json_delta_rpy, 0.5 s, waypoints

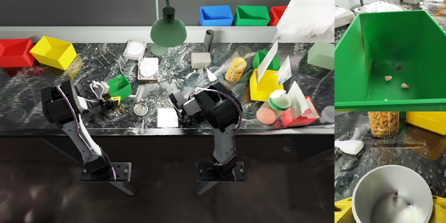R 351 -213 34, 61 -72 -33, -77 -64 0, 58. L 386 256 42, 62 -73 -29, -76 -65 -1, 80. Camera -181 -16 890, 48 0 -88, 0 -100 0

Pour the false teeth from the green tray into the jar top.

{"right": {"position": {"x": -0.5, "y": -0.4, "z": -0.1}, "rotation": {"roll": 0.0, "pitch": -0.1, "yaw": -0.2}, "grip": 1.00}, "left": {"position": {"x": -2.6, "y": -2.2, "z": 16.8}, "rotation": {"roll": -0.2, "pitch": 0.5, "yaw": 0.2}, "grip": 0.42}}
